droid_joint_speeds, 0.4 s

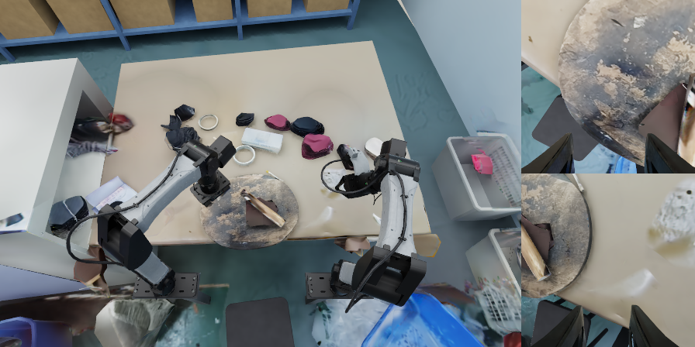R joints -18 77 72 -75 -29 -33, 261 -283 206, 29 41 -86, 34 -89 -31, 30. L joints -34 95 88 -84 0 -78, 239 117 177, -2 2 -100, 69 -73 -3, 45. Camera -107 -44 977, 48 2 -88, 0 -100 -2

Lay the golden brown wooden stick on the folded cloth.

[0.00, 0.00, 0.00, 0.00, 0.00, 0.00, 0.69, 0.05, -0.04, -0.02, -0.01, 0.00, 0.06, 0.53]
